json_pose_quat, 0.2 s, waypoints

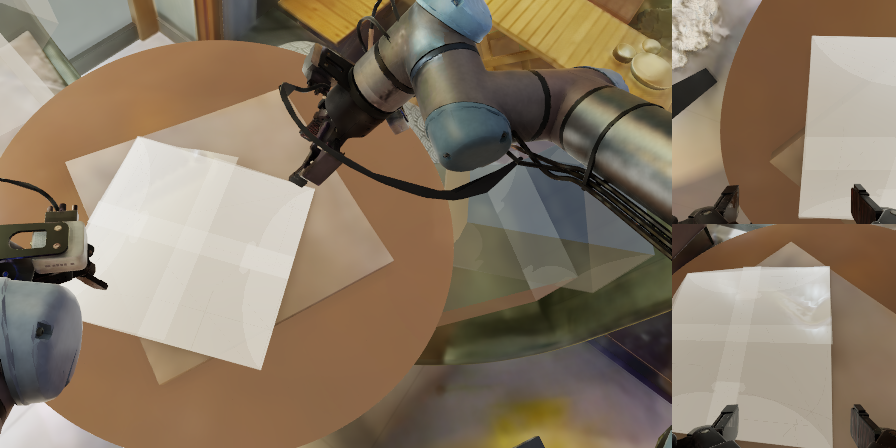R 570 -144 164, 10 43 -90, 85 -50 -15, 87. L 418 177 168, -24 -35 -91, 82 -57 1, 88. Camera 217 52 751, 36 -31 -88, -36 -91 18
{"right": {"position": [0.570, -0.144, 0.164], "rotation": [0.170, -0.853, -0.468, -0.153], "gripper": 0.087}, "left": {"position": [0.418, 0.177, 0.168], "rotation": [0.104, 0.865, 0.452, -0.191], "gripper": 0.088}}

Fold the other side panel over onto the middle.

{"right": {"position": [0.569, -0.146, 0.168], "rotation": [0.170, -0.853, -0.468, -0.155], "gripper": 0.088}, "left": {"position": [0.416, 0.179, 0.170], "rotation": [0.103, 0.865, 0.453, -0.191], "gripper": 0.087}}
